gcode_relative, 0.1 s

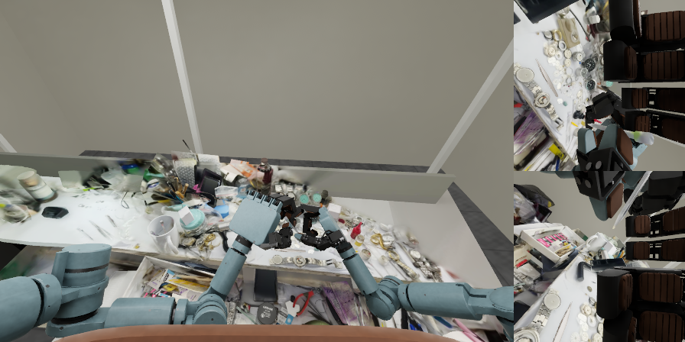R 424 -99 186, -17 89 -42, -96 -24 -12, 21, tips -73 -78 104, -72 -106 108, -50 -119 108, -14 -81 62, 5 -92 52. L 423 -86 232, 28 -55 -79, 90 -14 42, 7, tips -71 86 96, -67 102 100, -43 106 97, -12 83 62, 8 92 53. Base. Camera 57 0 698, 78 1 -63, 1 -100 -1

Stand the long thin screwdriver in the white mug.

T1 G91 G1 X0.0 Y0.2 Z-0.9 A-0.1 B0.1 C0.0 S29.1
T1 M100 (index) -0.9 -2.0 1.0
T1 M100 (middle) -0.9 -2.1 0.9
T2 G91 G1 X-0.2 Y2.8 Z3.7 A0.0 B0.0 C0.0 S5.3
